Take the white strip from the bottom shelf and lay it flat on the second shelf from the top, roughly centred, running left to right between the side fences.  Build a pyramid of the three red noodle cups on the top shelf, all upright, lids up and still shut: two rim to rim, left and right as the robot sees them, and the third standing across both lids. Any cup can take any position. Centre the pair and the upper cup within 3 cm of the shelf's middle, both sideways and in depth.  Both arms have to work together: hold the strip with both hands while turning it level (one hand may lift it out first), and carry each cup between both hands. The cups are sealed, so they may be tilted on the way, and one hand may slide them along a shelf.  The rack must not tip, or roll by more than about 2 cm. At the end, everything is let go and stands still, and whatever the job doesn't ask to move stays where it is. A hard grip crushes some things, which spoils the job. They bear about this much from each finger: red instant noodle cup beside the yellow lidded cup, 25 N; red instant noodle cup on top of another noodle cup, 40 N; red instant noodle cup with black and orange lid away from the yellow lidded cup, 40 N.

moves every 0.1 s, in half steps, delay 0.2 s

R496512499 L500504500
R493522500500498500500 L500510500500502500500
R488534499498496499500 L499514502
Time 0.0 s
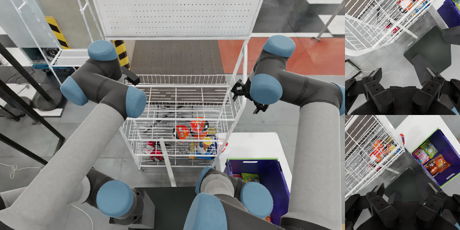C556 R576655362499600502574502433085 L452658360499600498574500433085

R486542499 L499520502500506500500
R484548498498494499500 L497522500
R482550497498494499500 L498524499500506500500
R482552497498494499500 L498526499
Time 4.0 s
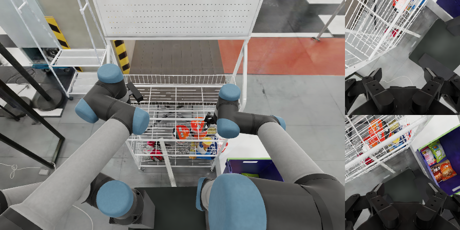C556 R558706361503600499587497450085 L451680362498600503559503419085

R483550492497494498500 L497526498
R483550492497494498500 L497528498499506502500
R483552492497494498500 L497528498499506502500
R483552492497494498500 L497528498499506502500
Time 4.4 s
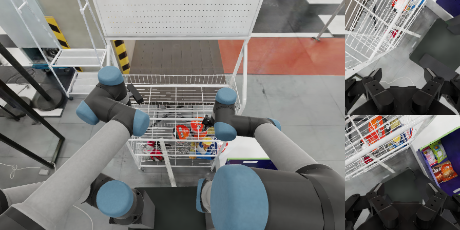C556 R556712360504600499588496452085 L451682362499600504557504418085

R484548491 L498524496
R484548491 L498524496499506502500
R484548491497496500500 L498524496
R484548491497496500500 L497526498500506500500
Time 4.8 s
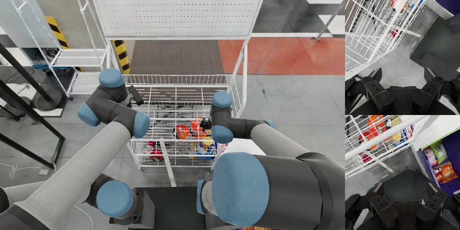C556 R554717360505600498589495454085 L451684362498600504555504417085

R483550492497494500500 L497526498
R482550491498494499500 L497528498500506500500
R482550491498494499500 L497528498
R482550491498494499500 L497528498499506502500
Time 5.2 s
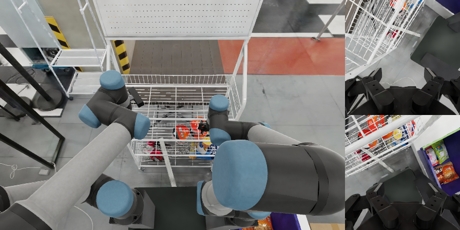C556 R552723360505600498590495456085 L451687362499600504553504415085

R484546491 L497526498
R484546491498494499500 L497524498499506502500
R484546491498494499500 L497524498
R484548491497494498500 L498526496500506500500
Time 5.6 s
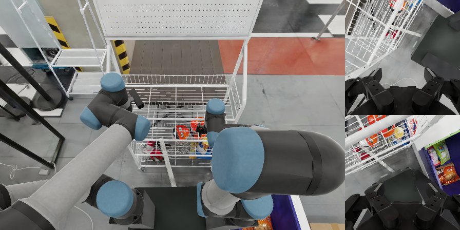C556 R550727360505600498590494458085 L451689363499600504552505414085

R484550491497494498500 L498526496
R483550489497494498500 L498526496502506501500
R483550489 L497526498500506503500
R483550489498494499500 L497526498499506502500
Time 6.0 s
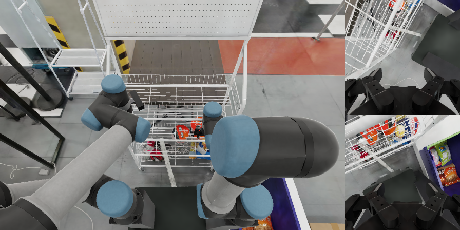C556 R549733359506600498591494460085 L451691363499600505550505413085

R484546491 L497526498
R484546491 L498526496499506502500
R484546491497496500500 L498526496
R484548491497494500500 L496526495500506500500
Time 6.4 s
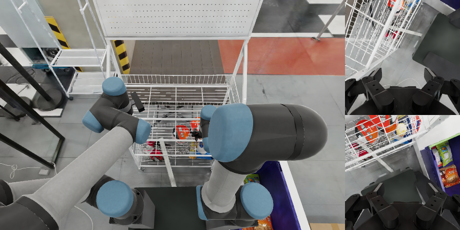C556 R546739359506600498592493462085 L451694363498600505547506412085

R484550491497494498500 L495526496
R484550491498494499500 L497526498500506500500
R484550491498494499500 L497526498499506502500
R484550491498494499500 L498526496499506502500
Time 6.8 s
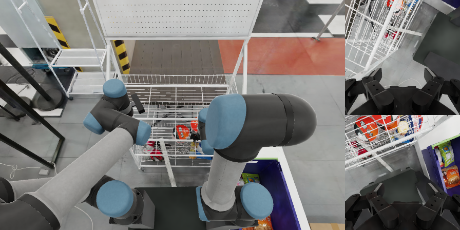C556 R544744358507600497593493464085 L451696363499600506546506411085

R486546489 L496524495
R486546489498494499500 L496524495499506502500
R484546491 L496526495
R484546491497494498500 L498526496500506500500
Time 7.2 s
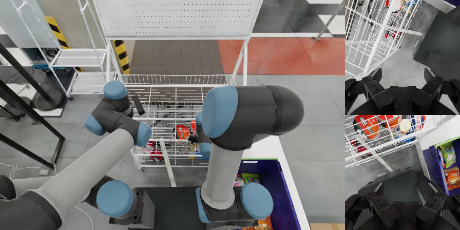C556 R543750358507600497594493466085 L451698363498600506544506410085

R485548493497494498500 L497526498
R485548493497494498500 L497526498502506501500
R485550493 L497526498
R485550493498494499500 L496526495499506502500
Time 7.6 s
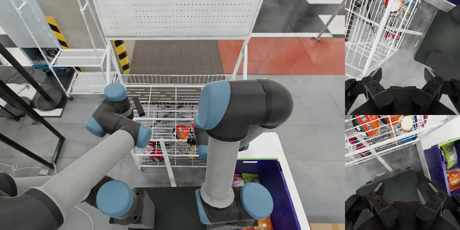C556 R541755357508600497595492469085 L451701363499600507542507409085

R486546495 L496524495
R486544495 L496524495499506502500
R486544495498496499500 L496524495
R485546496498494499500 L498526496499506502500
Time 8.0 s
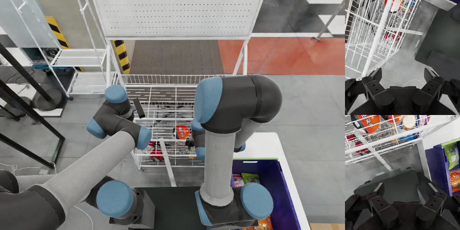C556 R539761357508600497595491471085 L450703363499600507540507408085

R485548496498494499500 L498526496
R485548496498494499500 L498526496500506500500
R485550496498494499500 L496526495500506500500
R484550495498494499500 L496526495500506500500
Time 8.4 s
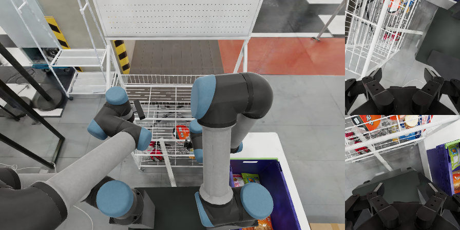C556 R537765357508600496596491472085 L450705363498600507538507408085

R486546495 L496524495
R486546495498494499500 L496524495499506502500
R486546495 L496524495
R486546495498494499500 L495524496500506503500
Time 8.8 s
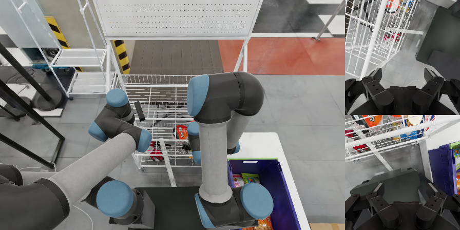C556 R535771357509600496596491475085 L450708363499600508536508407085

R486548495 L495524496
R485548496498494499500 L495524496500506503500
R485548496 L498526496
R485550496500494500500 L498526496500506500500
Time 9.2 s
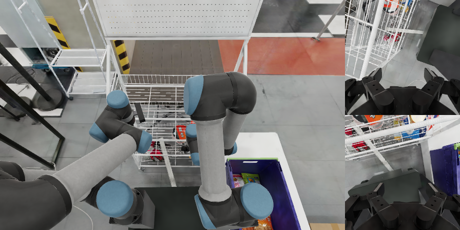C556 R534777357509600496597490477085 L450710364498600509534509406085

R488544496 L498524496
R488546496500494500500 L496524495500506500500
R488546496 L496524495
R486546495498494499500 L496524495499506502500
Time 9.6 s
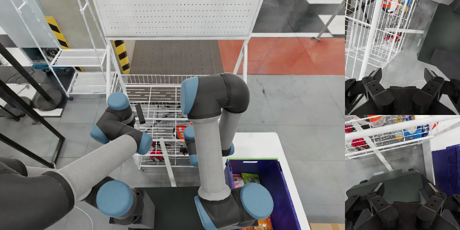C556 R532782357509600497597490479085 L450712364499600509532509406085

R486548495498494499500 L496524495
R486548495498494499500 L496524495499506502500
R486550495498494499500 L496524495
R486550495498494499500 L496524495499506502500
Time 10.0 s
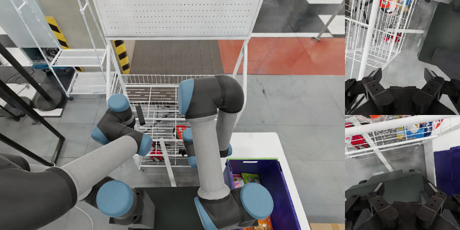C556 R530787357509600497598490481085 L450714364499600510530509405085

R486546495 L496522495
R486546495498494499500 L496522495499506502500
R488546496 L496522495
R488546496500494500500 L496524495500506500500
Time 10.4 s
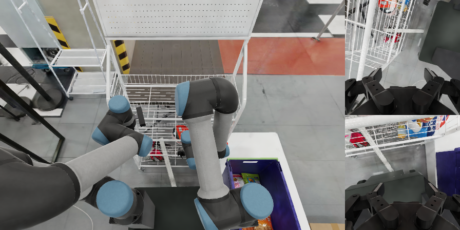C556 R529792357510599497598490483085 L450716364499600510528510404085

R488548496500494500500 L496524495
R486548495500494500500 L495524494500506500500
R486550495500494500500 L495524494
R486550495498494499500 L495524494499506502500
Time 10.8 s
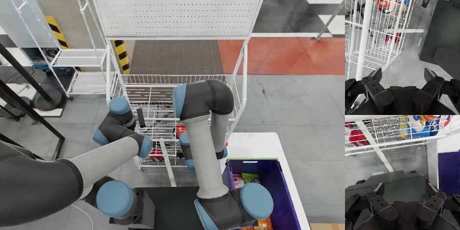C556 R527798357510599497598490485085 L450718364499599510526510404085

R486546495498494499500 L496522495
R488546493498494499500 L496522495
R488546493501494498500 L496522495499504502500
R488546493501494498500 L498524493500506503500
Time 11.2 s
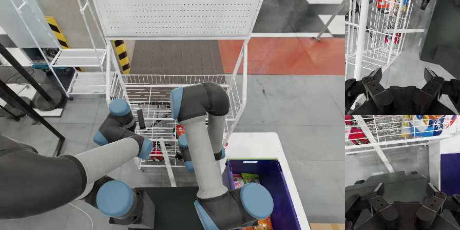C556 R525804357510599497599490488085 L450721364499599510523510403085

R486548495501494498500 L498524493
R488548496500494500500 L498524493502506501500
R488550496 L496524495
R488550496498494499500 L495524494500506500500
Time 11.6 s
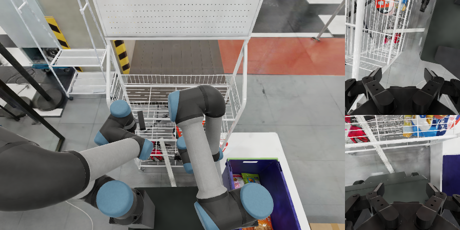C556 R523809357510599498599490490085 L450723364499599511521511403085

R489546494 L495522494
R488546493500494500500 L495522494499506502500
R488546493500494500500 L496522495
R488546493500494500500 L496522495499506502500
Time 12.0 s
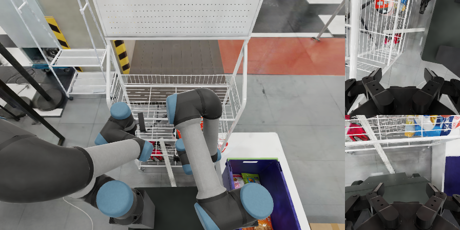C556 R522815357510599498599489492085 L450725364499599512519512403085

R488548493500494500500 L496522495
R488548493500494500500 L498522493
R488550493500494500500 L498522493499506502500
R486550495500494500500 L496524492
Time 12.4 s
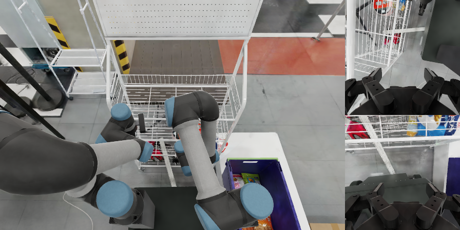C556 R520820357510599499599490494085 L450727364499599512517512402085

R489546494 L495522494
R489546494498494499500 L496522495499506502500
R489546494500494497500 L496522495
R488548493501494498500 L496522495499506502500
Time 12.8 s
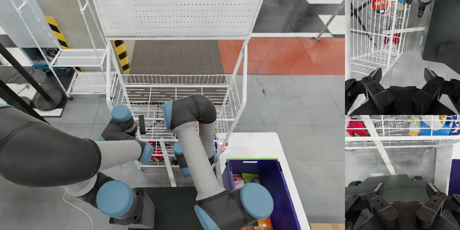C556 R519825357510599500599490496085 L450729364499599512516512402085

R488548493501494498500 L496522495
R488550493500494500500 L495522494500506503500
R488550493500494500500 L495522494
R488550493500494500500 L495522494502506501500
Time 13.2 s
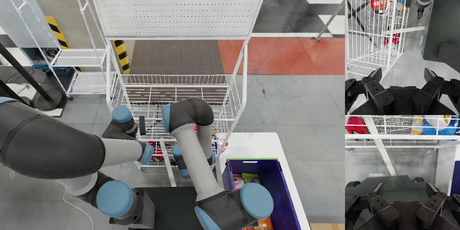C556 R517831356511599501599489498085 L450731364499599512513512402085

R489546494 L498520493
R489546494500494500500 L498520493500506500500
R489546494 L498520493
R488548493500494500500 L496520495499506502500
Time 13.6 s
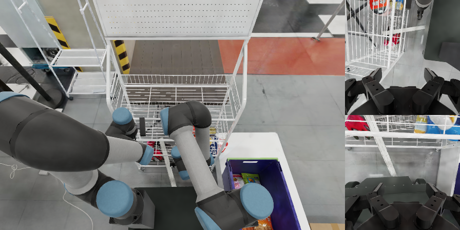C556 R516837356510599501599490501085 L449733364499599513511513402085

R488548493500494500500 L496522495
R488550493500494500500 L496522495499506502500
R488550493500494500500 L496522495
R488550493500494500500 L496522495499506502500
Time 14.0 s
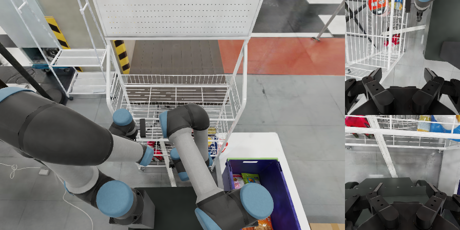C556 R514842356510599502599490503085 L450735364499599513509513401085

R490546493 L496520495
R490546493500494500500 L496520495
R490546493500494500500 L496520495499506502500
R489548492501494498500 L496520495
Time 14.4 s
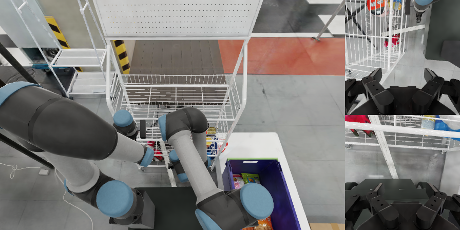C556 R513847356510599502599490505085 L450737364499599514507514401085

R489548492501494498500 L498522496499506502500
R488550493501494498500 L497522498
R488550493498494499500 L497522498500506503500
R489550494498494499500 L497522498
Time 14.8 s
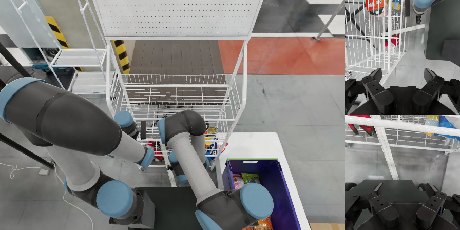C556 R511853356510599504599490507085 L450739365499599514505514401085

R490546493 L497520498
R490546493500494500500 L498520496499506502500
R490546493 L498520496
R490548493500494500500 L500520497499506502500
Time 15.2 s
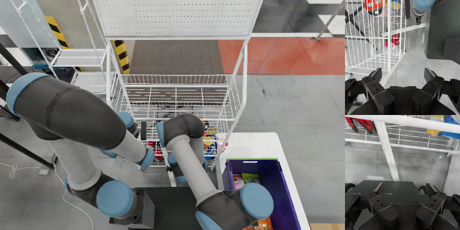C556 R509859356510599504599490509085 L450742365499599514503514401085

R490550493500494500500 L500520497500506503500
R490550493500494500500 L500520497500506503500
R490552493500494500500 L501520498500506503500
R489552492500494500500 L500520497500506503500
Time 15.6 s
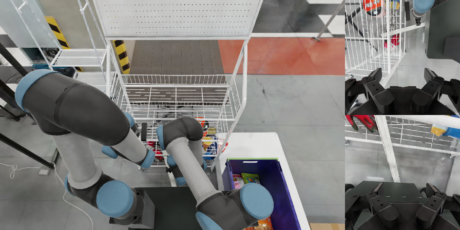C556 R508863356510599505599490511085 L450743365499599515501515401085

R490546493500494500500 L500520497
R490546493498494499500 L500520497499506502500
R490546493498494499500 L501520498499506502500
R490548493498494499500 L501520498499506502500
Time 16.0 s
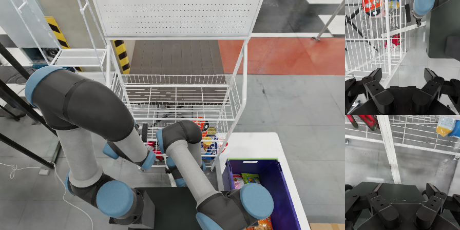C556 R506870356509599506599490513085 L450746366499599515498515401085

R492550494499494502500 L503520500500506503500
R492552494499494502500 L504520501500506503500
R492552494499494502500 L506520502500506503500
R491552496499494502500 L506522502499506504500
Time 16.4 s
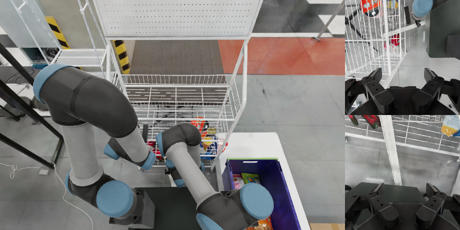C556 R505875356509599506598491516085 L451748366498599515496515401085

R492546494 L504520501500506503500
R491546496500494500500 L506520502500506503500
R491546496499494502500 L506518502500506503500
R492548497499494502500 L508518503500506503500
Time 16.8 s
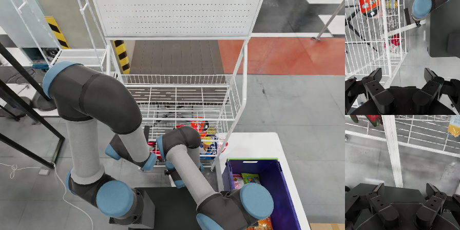C556 R504880357508600506598491518085 L451750367498599516494516401085

R491550498497494500500 L506520505500506503500
R491552498497494500500 L506520505500506503500
R491552498497494500500 L506520505500506503500
R491552498499494502500 L506520505501506506500
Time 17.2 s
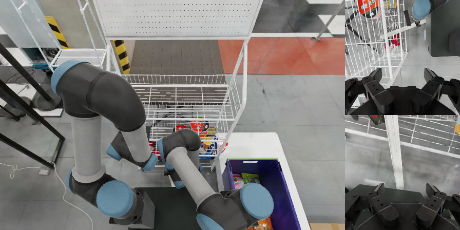C556 R502886357507600506598492520085 L452752367497599516491516402085

R494546498499494502500 L508518503501506506500
R493546500499494502500 L508518506502506504500
R493546502496494502500 L508518506500506503500
R494548505496494502500 L510518507500506503500
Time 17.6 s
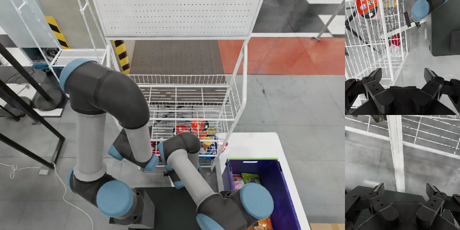C556 R501892358506600506597493522085 L453754368496598517488516402085

R492548507496494502500 L508518509500506503500
R493548510496494502500 L508518509500506503500
R493548510496494502500 L508518509502508504500
R493548510496496502500 L508518509502508504500
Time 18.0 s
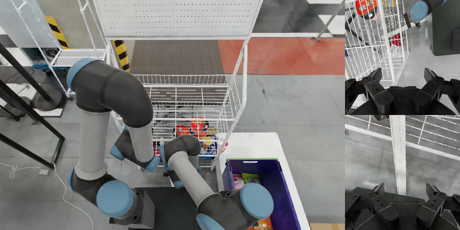C556 R500896359505600506597494525085 L454756369495598518486517402085

R494544508496496502500 L508516509502506504500
R496540509496496502500 L508514509500506503500
R496536512496496502500 L508512509500506503500
R496532512496496502500 L507510508
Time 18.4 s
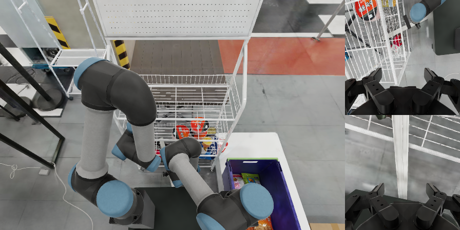C556 R498902361504600505596495527085 L455758371495598519483518403085

R497530513496496502500 L506508509
R499526512 L504508508500504503500
R498524509496498502500 L504506508
R500522507 L504506505
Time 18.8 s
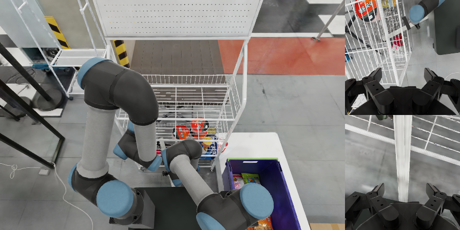C556 R497906364502600504596497529085 L456759372494598519481518403085

R501522506496498502500 L504506505500504503500
R501520506 L503506502
R502518504 L503506502
R500516503 L503506502
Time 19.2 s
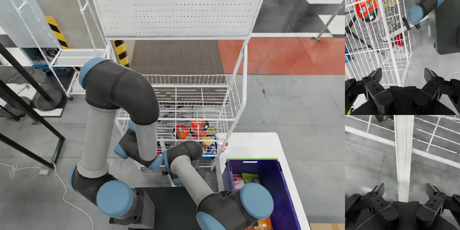C556 R497908365502600503596498529085 L457759373494598520480518404085

R502514501496498502500 L503506502
R502514501 L502504501500502503500
R502512501 L502504501
R503512500 L500504500
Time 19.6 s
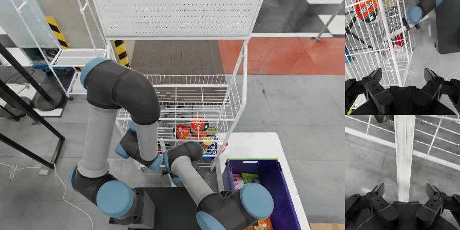C556 R496909367501600502595499530085 L458760374494598520479518404085

R503512500 L500504500
R501510498 L500504500
R501510498 L500504500
R501510498 L502504501500502500500
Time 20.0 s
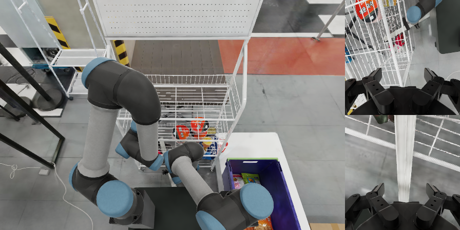C556 R496910367500600502595499530085 L458760374493598520479519404085

R502510497
R504510498497500500500 L502502501
R504510498 L500502503
R504510498 L500502503
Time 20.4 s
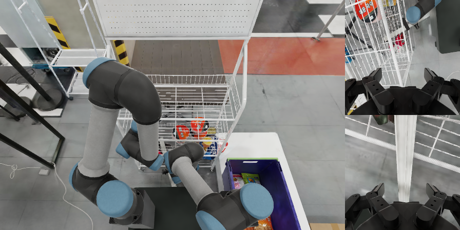C556 R496911368500600502595499530085 L458760375493598521478519404085

R501510498 L500502503
R502510497 L500500503500502500500
R502508497
R504506495
